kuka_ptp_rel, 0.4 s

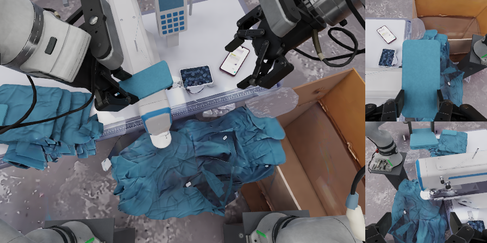R joints 4 -32 2 -128 37 92 -95, 348 -132 486, -12 59 -80, 99 14 -4, 89. L joints -33 -45 5 -140 -20 114 50, 313 79 478, 10 -48 -87, -97 -26 3, 52. Camera 66 -11 926, 36 -3 -93, -4 -100 1

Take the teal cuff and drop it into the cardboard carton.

R: PTP_REL {A1 2.40, A2 -0.05, A3 5.06, A4 -1.16, A5 5.37, A6 4.95, A7 1.24}
R: GRIP(89.2)
L: PTP_REL {A1 -1.55, A2 2.73, A3 -1.42, A4 0.94, A5 -1.32, A6 2.74, A7 0.06}
L: GRIP(11.1)
